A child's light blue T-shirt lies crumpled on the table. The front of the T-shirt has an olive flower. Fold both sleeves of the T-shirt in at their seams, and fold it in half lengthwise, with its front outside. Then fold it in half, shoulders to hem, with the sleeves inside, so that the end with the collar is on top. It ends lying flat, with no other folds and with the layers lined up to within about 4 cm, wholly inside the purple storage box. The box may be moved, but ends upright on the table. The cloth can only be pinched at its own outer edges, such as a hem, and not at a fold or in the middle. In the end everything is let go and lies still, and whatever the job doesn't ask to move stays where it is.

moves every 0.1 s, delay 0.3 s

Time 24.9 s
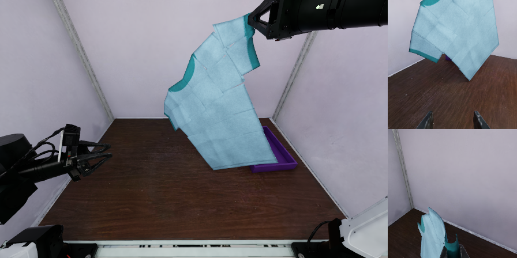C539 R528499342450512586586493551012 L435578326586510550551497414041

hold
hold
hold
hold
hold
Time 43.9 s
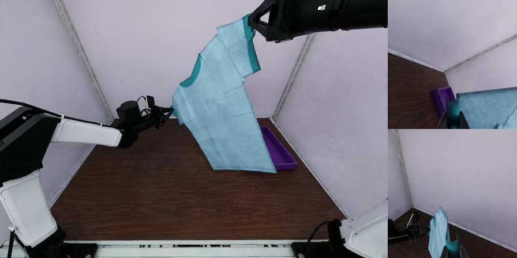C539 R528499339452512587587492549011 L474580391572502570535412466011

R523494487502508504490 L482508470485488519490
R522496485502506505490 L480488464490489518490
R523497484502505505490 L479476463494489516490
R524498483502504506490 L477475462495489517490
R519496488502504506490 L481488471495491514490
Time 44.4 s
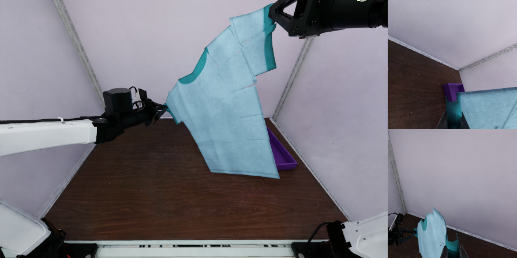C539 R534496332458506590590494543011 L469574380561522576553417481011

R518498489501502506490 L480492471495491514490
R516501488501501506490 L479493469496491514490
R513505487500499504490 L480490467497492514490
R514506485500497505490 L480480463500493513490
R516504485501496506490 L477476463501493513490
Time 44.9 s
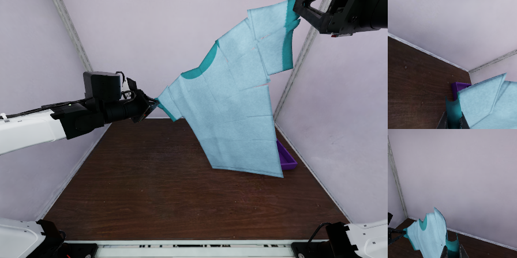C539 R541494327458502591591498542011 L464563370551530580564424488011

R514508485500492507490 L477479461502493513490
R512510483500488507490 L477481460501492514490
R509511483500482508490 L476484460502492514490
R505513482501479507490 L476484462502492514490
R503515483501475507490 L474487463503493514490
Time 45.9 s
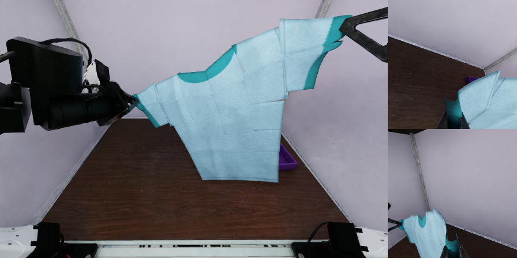C539 R556501316438491578577508563011 L456546341535537586582444490011

R492523474502479507490 L475487461510497514490
R494523474503481507490 L474488462510497514490
R496522475503482507490 L475489463511498514490
R497524477503483507490 L474490464512499513490
R497526478503484507490 L474491465513502512490
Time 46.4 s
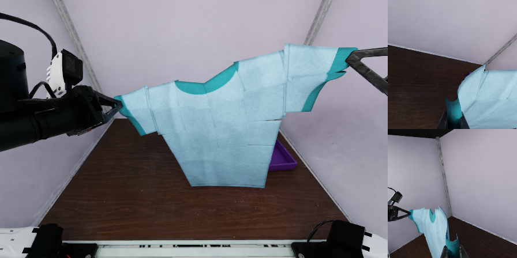C539 R557511308422485561560512579011 L454539324537532587587454480011

R496526478503484507490 L474491469514504511490
R495520482503487505490 L475493480512502509490
R496516485502490505490 L477493486512503508490
R496514488501492504490 L480494490511504507490
R497517492500494503490 L484495489511506506490
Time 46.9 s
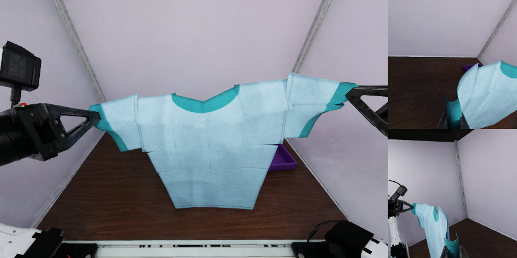C539 R558521301415477548546512588011 L452534306546526585587468463011

R498515496499496502490 L485496494509503505490
R497514498498497502490 L487496496509503505490
R498514500498498501490 L488497498509502505490
R498515501497498501490 L490497496509503505490
R499515503497500501490 L490497496509504505490
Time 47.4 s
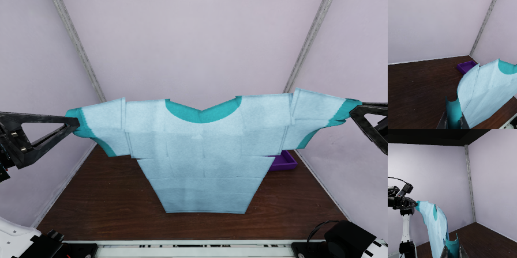C539 R558525296413471540539509592011 L449532300554522581583474451011

R498516502497499501490 L491498496509504505490
R498516503497499501490 L491497497509504505490
R498514505497500501490 L490498500508501504490
R498512506496501501490 L491499503508499504490
R498509506496501500490 L491499505507498503490
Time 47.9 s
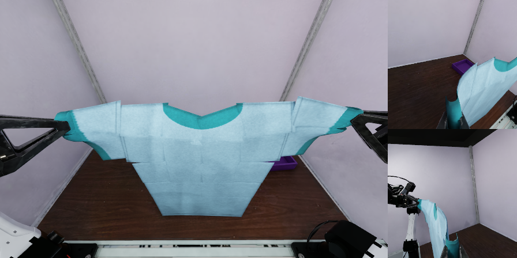C539 R558527294412469537536508593011 L449531296561520576579477443011

R499509507496502500490 L493499505506497502490
R500510511496504500490 L493499505506497502490
R500510511496504500490 L493499505506497502490
R500509510496503500490 L494500504505498502490
R500507507497502500490 L496501503504498502490
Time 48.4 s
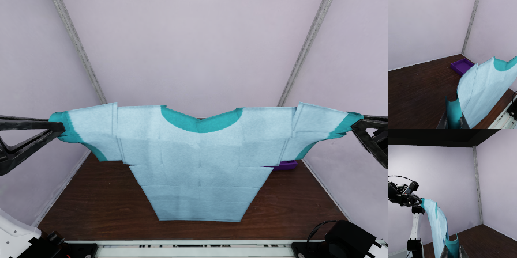C539 R557528292412468534533508594011 L448530295563519575578480440011

R500503503 L498503502503499502490
L500504500502500502490
L501504499
hold
hold
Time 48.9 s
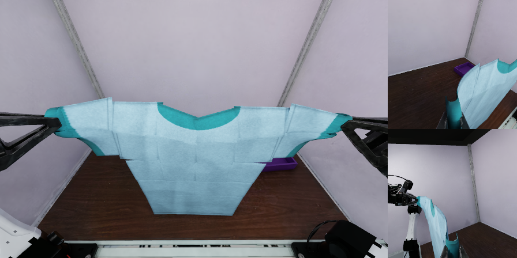C539 R557530295413469538536511593011 L446529297561516578579483441011

hold
hold
hold
hold
hold
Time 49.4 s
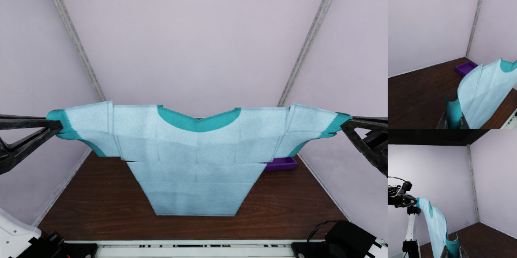C539 R557530295413469538537511592011 L446530297561516578579485441011

hold
hold
hold
hold
hold
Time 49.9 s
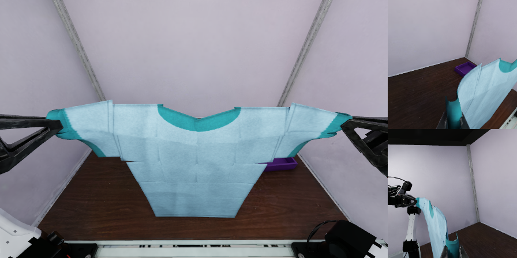C539 R557530295413469538537511592011 L446530297561516578579484441011

hold
hold
hold
hold
hold
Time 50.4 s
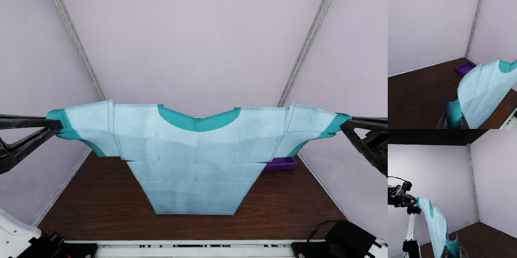C539 R557530295413469538537512592011 L446530297561516578579484441011

hold
hold
hold
hold
hold
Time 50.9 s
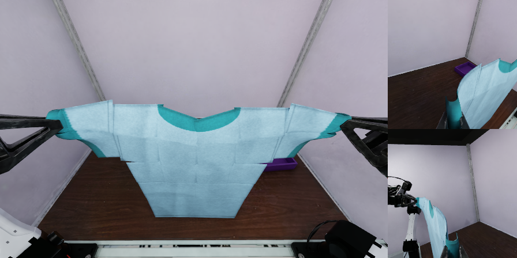C539 R557530295413469538537512592011 L446530297561516578579484441011

hold
hold
hold
hold
hold
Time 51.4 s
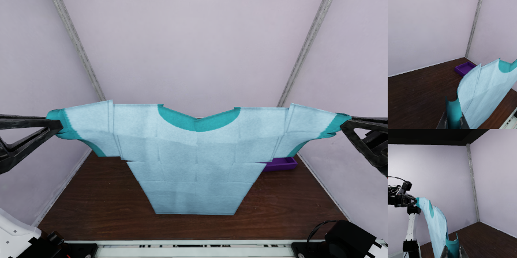C539 R557530295413469538537512592011 L446530297561516578579484441011

hold
hold
hold
hold
hold
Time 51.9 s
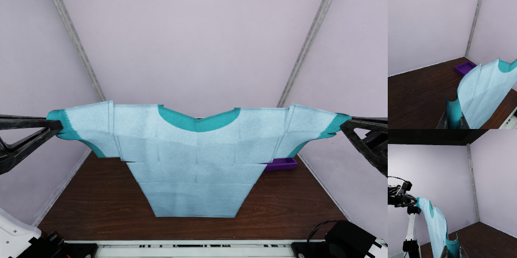C539 R557530295413469538536512592011 L446530297561516577579484441011

hold
hold
hold
hold
hold
hold
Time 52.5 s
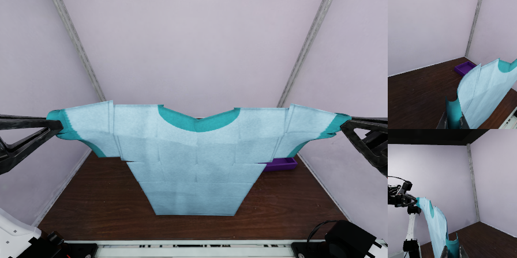C539 R557530295413469538536512592010 L446530297561516577579484441011

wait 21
R500505509500503500490 L500505509498492500490
R500511517499505500490 L500510517497483500490
R499517527498508500490 L500517527496476501490
R499524536498510500490 L502521532495473501490
R498527542497513500490 L500522535494475498490
R499527548497517500490 L498523538494477496490
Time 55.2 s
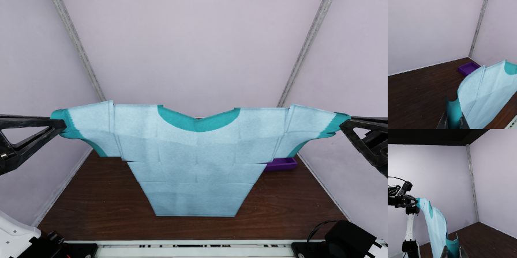C539 R558531296414469540538511592010 L446532299554517582584484448011

R500527551497519500490 L500523538494481495490
R501527551498521500490 L502520538495484494490
R502527551499522500490 L504519537497488494490
R503525549500522500490 L506517537498491494490
R504524549501523500490 L507516538499494495490
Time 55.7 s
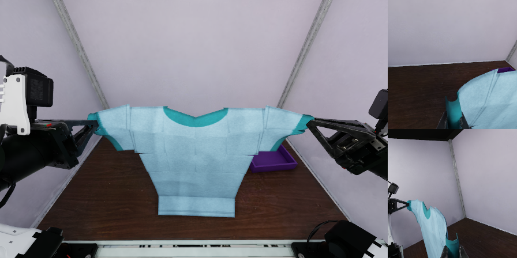C539 R557540309419473553550516585010 L445543314522524595597487480011

R505522549501524501490 L508513540499495494490
R505521547501525501490 L509512541500496494490
R507519546501527501490 L509511541500496494490
R509515540502530501490 L510510536501497495490
R510512535502532501490 L511509532501498495490
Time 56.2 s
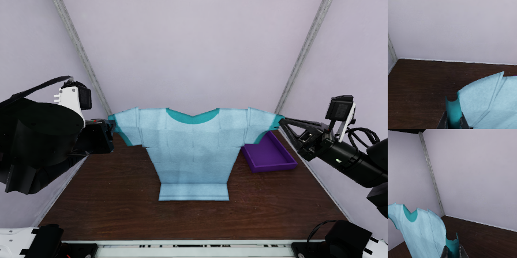C539 R555551326432479571568520571010 L443553329507528596599486497011

R511514533501534501490 L509511532501499495490
R514516536500535501490 L507512535502500495490
R517520539500535501490 L505517539502500496490
R518521539500534501490 L507518540502502496490
R517518535501528502490 L509518540502503495490
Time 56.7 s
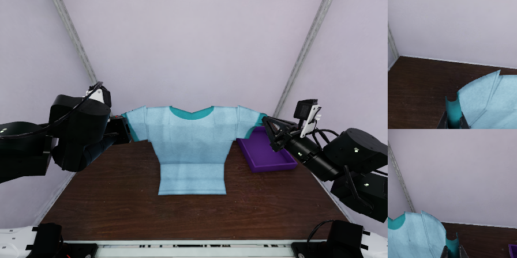C539 R553559340455483588585521548010 L444561341500529596599485504011

R515512532502523504490 L509517539502504494490
R512508531502518505490 L509518538501504494490
R509508531501515505490 L509518538500504494490
R510513532499514505490 L509520537498505494490
R509518532497512504490 L508522537497505494490
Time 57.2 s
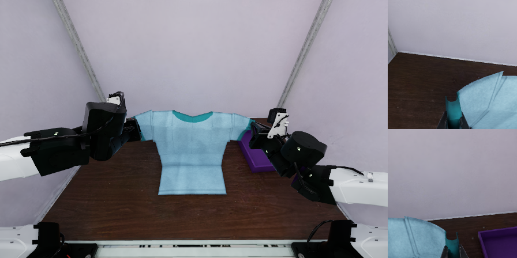C539 R553575355483493598597517518010 L444573355498533594599487507011

R508522532494511504490 L507523536495503495490
R507524532492510504490 L508524536493502495490
R506527531489508504490 L509523536491502494490
R506533531485506502490 L509516538490502493490
R506540530481504501490 L507514537488502491490
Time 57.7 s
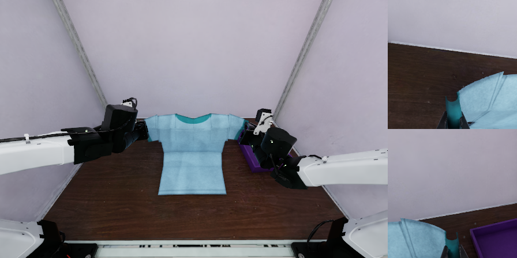C539 R553584367496499600598518504010 L444588367499542591599487507011

R504544529479501500490 L506518535485503492490
R501548527475501500490 L506524532482504492490
R500550524473502499490 L506527529480504492490
R500540515478502499490 L506518520485504493490
R502539510479502498490 L505515516486503493490
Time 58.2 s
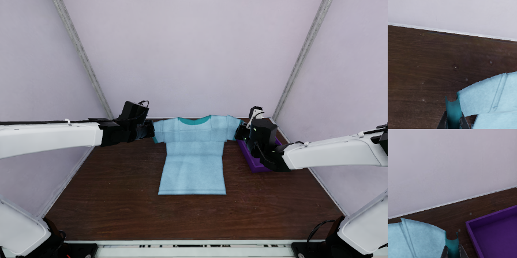C539 R555594379502516599598520495010 L445601380501559581599488508011

R504538507479502498490 L505512514486503493490
R504535510480502498490 L505509518487502493490
R505528508484502499490 L502506516490501493490
R505526504485502498490 L501506511491501494490
R505524502486502498490 L502503509492501494490
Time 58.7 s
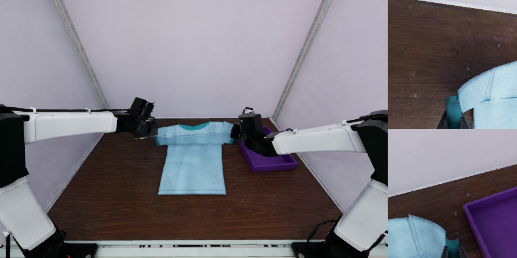C539 R553605387504539592598518489010 L447612386505575566599487507011

R504521503487502498490 L503501512493501494490
R505519503489502499490 L502500513494500495490
R506519502489502499491 L501501512494500495490
R506519502489501499491 L501501511495500495490
R506518503490501499491 L501500512495500495490
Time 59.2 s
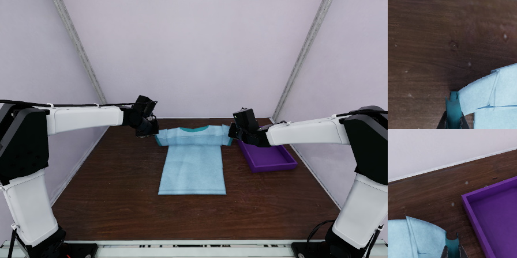C539 R553611390505552586598515485010 L447617388508583555599485507011

R506515501492501499491 L500498511497500495490
R506513500494502499491 L500495510499500496490
R505510499495501499491 L500493508500499496490
R504508500497501499491 L500491509501499496490
R504506500497501499491 L501490510502499496490
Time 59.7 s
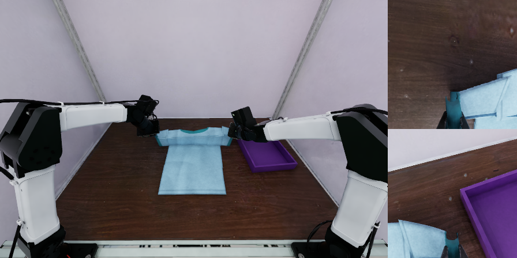C539 R553614391505559581598513484010 L447620390509587549599485508011

R505506500 L501490511502499496490
R504505501 L500492509502499497490
R504504500 L500495506
R502502500 L500499502
hold
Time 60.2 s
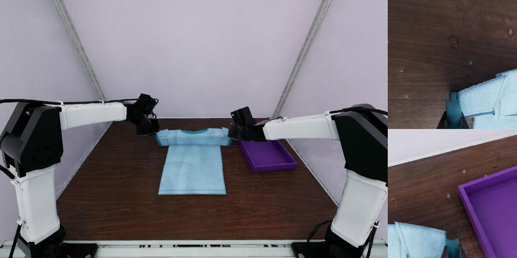C539 R554616391506561579598512483010 L447619391511587548598483508011

hold
hold
hold
hold
hold
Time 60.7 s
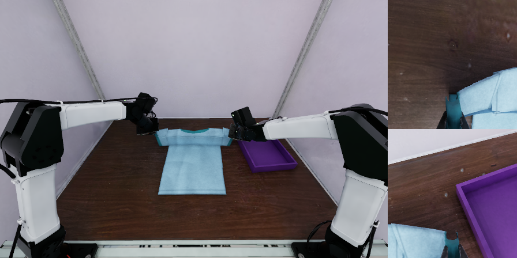C539 R554617391507562578598511482010 L447619392512587548598482509011

hold
R500501508498505495491 L502501508499500500490
R501503515495510490491 L504503516498501499490
R502505523494513487491 L505506523496501499490
R507509521492514484491 L503511522494502499490
R512515518490514483491 L501516520493504498490
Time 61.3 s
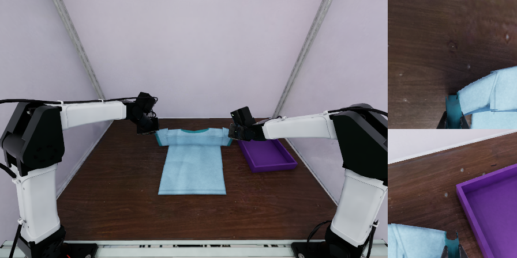C539 R554617393508563577598511481010 L448618393512586549598482509011

R513518517489512483491 L502519519492505497490
R513523517489510485491 L502523519491507496490
R513527515488508487491 L502527520490508495490
R514530513487506489491 L501531516489510494490
R516530513487506490491 L500532512489511493490
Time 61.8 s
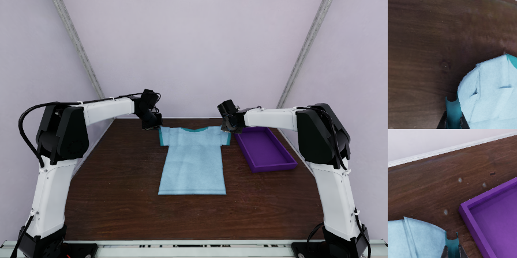C539 R552619405524566571595499470010 L450621404515587546597478510011

R515532510486504492491 L501534507488513489490
R512534507485502494491 L502535504488515485490
R510525500488501495518 L504524499491514486517
R508516494490500497518 L504514494494512489517
R506507491493500497516 L507503490497509493515
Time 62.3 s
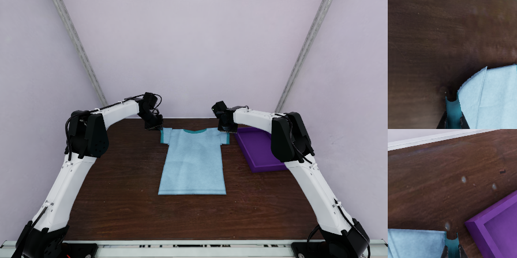C539 R553631415533573560593486465010 L449634416528589535595469505011

R502500495496499498500 L509494493500507495500
R501482494 L509478490501507495500
R502470489 L508461486501507495500
R501474485498497497500 L507463484505505500500
R498478483500495496500 L505465484508503505500
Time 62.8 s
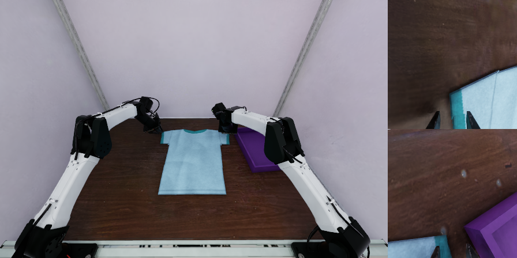C539 R555636415535577554592482465026 L448640417538588528591460502027

R495480482502492496500 L505472485513500511500
R492479486506490496500 L507477492518498515500
R486479488509488496509 L508485493521496517500
R483481488510486496509 L506488496522494517500
R480482487511484494506 L503486499524491516500
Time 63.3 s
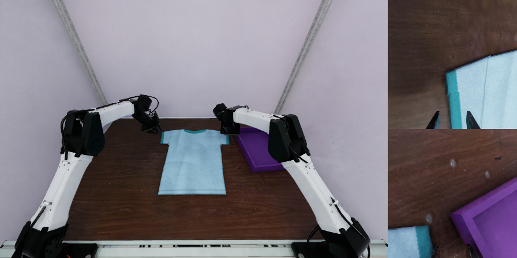C539 R557635410537578550592477468026 L448635411535589529593463500027

R482481488512484494500 L500482503525490514500
R484479493512487494500 L499479505522491511500
R488476500511491496500 L499477504523490511510
R491475504510495497500 L499478503524489511510
R495477503508497497500 L498481498524488511506
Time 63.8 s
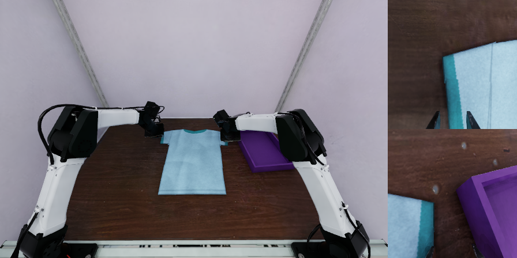C539 R554638403532576556595474480035 L450638406517588544598481499027

R497478500506498497500 L500480497525488510500
R498479499506498497500 L499478499522489508500
R498479498505498497500 L497476500523488506500
R497481499505498497500 L497474500523487506500
R496485500504499498500 L496475498522488505500
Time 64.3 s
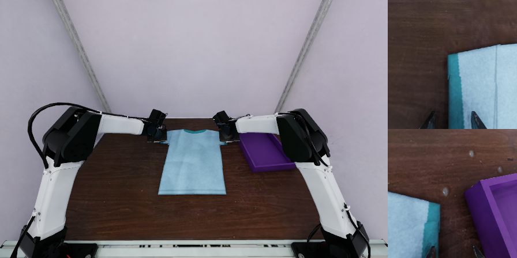C539 R552637403529573562596475485035 L450638404501579561600495506036

R498495500 L498476498517491503500
R501503499 L498477500512494501500
R503507498 L496478501509495500500
R502506499 L496480499507496501500
R502506499 L497482498506497501500
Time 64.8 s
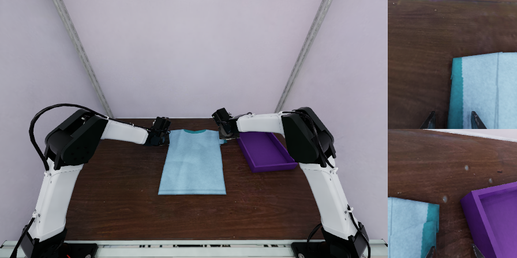C539 R550630403530568567595473485035 L450637403488565575599501516036

R501504500 L498485497504498501500
R501504500 L501489497
R501504500 L501496498
R501504500 L501503498
R501504500 L500506498
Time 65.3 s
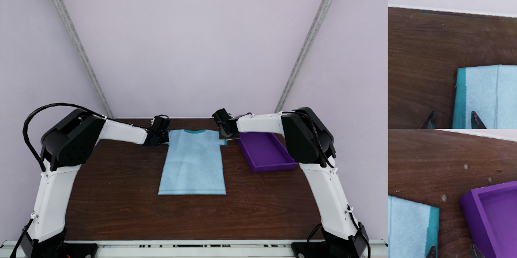C539 R551630403530568567595473485035 L449632403484560579598500520036

R501504500 L499506498
R501504500 L500505498
R501504499 L500505499
R500504499 L500503500
R500503499 L500503500
R500503499 L500503500
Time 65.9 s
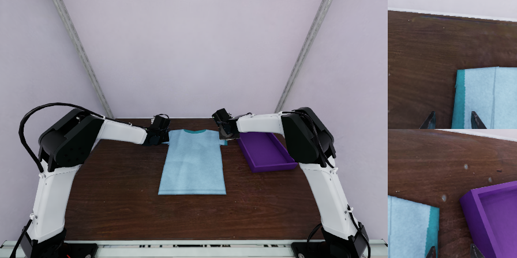C539 R551630403530568567595473485035 L449631403484559579598500520036

R500503499 L500503500
R500503499 L500503500
R500503499 L500503500
R500503499 L501503500
R500503499 L500503500
R500502499 L500503500
L501502500
L501502500
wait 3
R495507497500503501500 L502508503500503499500
R491513495500505501500 L503513505500505499500
R490516494500507501500 L503517507501506500500
R489510496501506500500 L501514506501505500500
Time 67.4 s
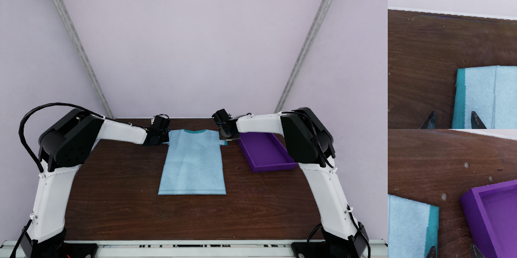C539 R551631402531569566595472485035 L449632403484560579598500520036

R490502498503505500500 L500513504501504501500
R492499500504504501500 L499511503
R494502500503504500500 L497511503
R494504501503503500500 L496513502
R494506501502502500500 L496513502
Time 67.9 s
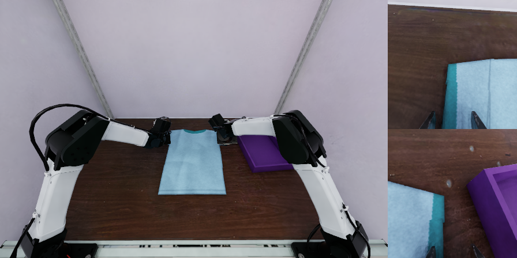C539 R549638400534570562594472481035 L452636404489560579599499514036

R492507500501501500495 L495510501501501501494
R491508500501501501495 L495507501501501501494
R491509500501500500488 L495504501501501501488
R492509500500500500491 L495502501501500500492
R493508499500500500473 L495503501501500501473
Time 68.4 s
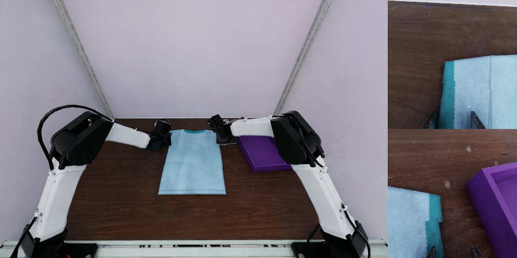C539 R549638401536569563593472478032 L452639404490560579599499513033

R495507499499500500478 L494503501501500501477
R496507498499500500487 L495503501500500501488
R496507498499500500488 L496502501500500500490
R496506499499500500488 L497502500500500500490
R496506498 L499502500500500500490
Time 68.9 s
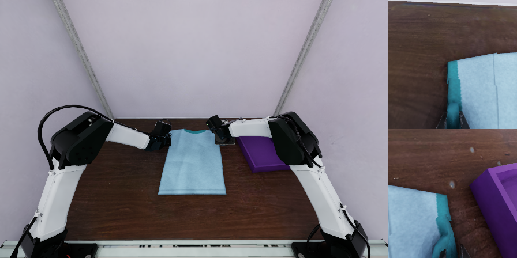C539 R548638401536568564593472477013 L452640404490559580599499512012

R496506498 L500502499
R497506498 L500502499
R497506498 L500502499
R497506498 L500502499
R498506497
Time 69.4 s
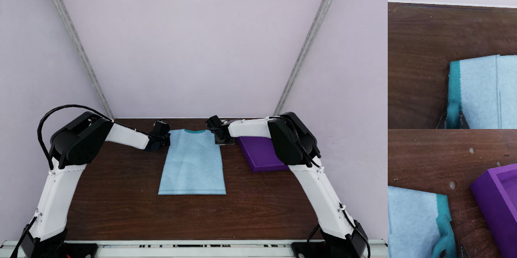C539 R548638401537568564593472477013 L451640405490559580599499513012

R498506497
R498506497
R498506497
R498506497
R498506497
R498506497
R498506497
R498506497
R498506497
R498506497
R498506497
R498506497
R498506497
R498506497
R498506497
R498506497
R498506497
R498506497
R498506497
R498506497
R498506497
R498506497
R498506497
R503502489 L504499491500500497490
R507498481 L509497484500500494490
R511498475 L514498472501500490490
R513498472 L519498462501500486490
R514498473 L519497468500501488490
R514498474 L515497480500501491490
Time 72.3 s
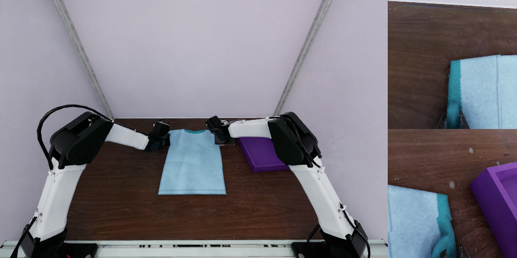C539 R548638400536567565593473476013 L451640404491559581599497513012

R505487480498499502490 L508497491500500494490
R496477486498499503490 L504497494500500496490
R488465491498499500490 L504497494500500496490
R482454493497499497490 L504497494500501497490
R481450497499499495490 L504497494
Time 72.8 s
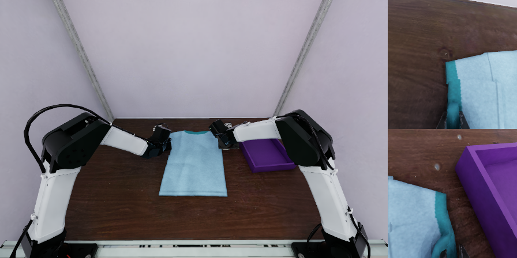C539 R551638393536567564593473476012 L455640397495558581598489514012

R484454500500500494490 L505497496
R496469497499501491490 L505497498
R504479496498502489490 L504497499
R504476498499502488490 L502497500
R498470500501502490490 L501497500
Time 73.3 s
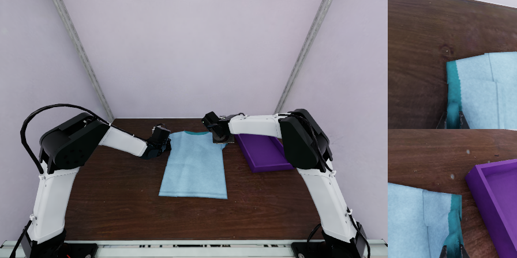C539 R541627392534569563594472480012 L455640395496559581598487514012

R494468501502502491490 L500497501
R495468500503502491490 L500498501
R499472499503502491490 L499498501
R502475500503502492490 L499498501
R503477500503502492490 L499498501
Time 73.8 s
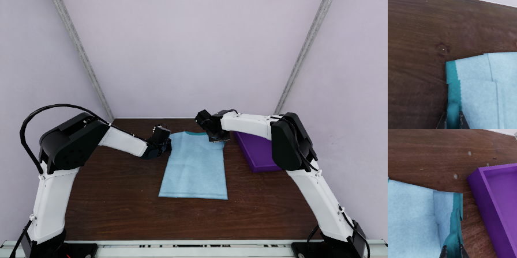C539 R538625392539570560592464481012 L456640395498559581598486513012

R502477502504502493490 L499498501
R496479503505502497490 L499498501
R490482503506502501490 L500498501
R487490503507502504490 L500498501
R486497503507502505490 L500498501
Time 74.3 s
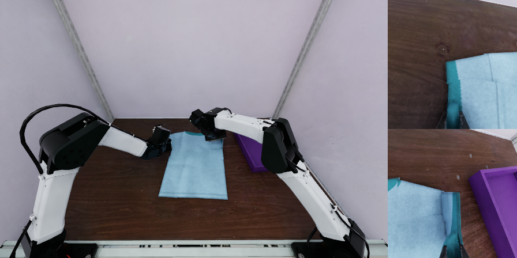C539 R533623392543569558590460482012 L456640395498559581598486513012

R489506503506501504490 L500498501
R490512505506501504490 L500498501
R490507506506501505524
R489502506506501506524
R487495506506501507522
